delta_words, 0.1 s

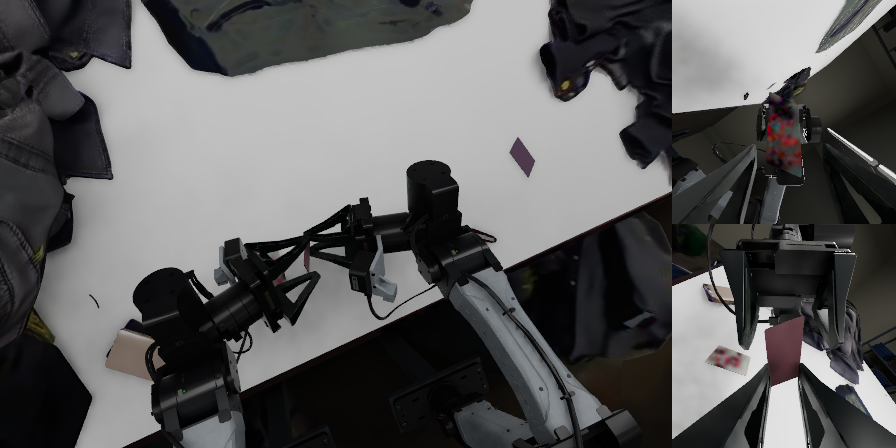R 78 559 -64, -96 25 -14, -27 -57 77, 31. L 59 528 -86, 84 26 48, -28 -55 79, 70. Camera 701, 19 98 -6, 98 -19 0

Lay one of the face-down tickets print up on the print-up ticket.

R right 0 close 4 L left 1 down 4 near 3 tipaway 0 close 1
